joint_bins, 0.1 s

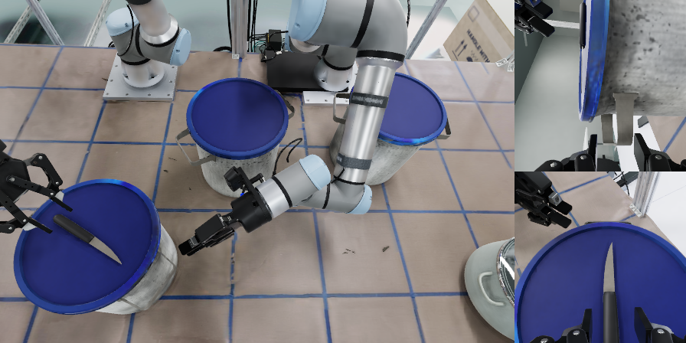R joints 72 -75 83 -106 -56 -77, 690 -310 321, 28 50 -82, 87 -50 0, 41. L joints -99 -140 -87 31 40 96, 722 -96 230, 48 -86 -17, -16 10 -98, 37. Camera 867 4 795, -49 6 -87, 2 100 6

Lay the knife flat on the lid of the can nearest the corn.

127 127 125 133 128 126 117 128 128 128 128 128 128 105
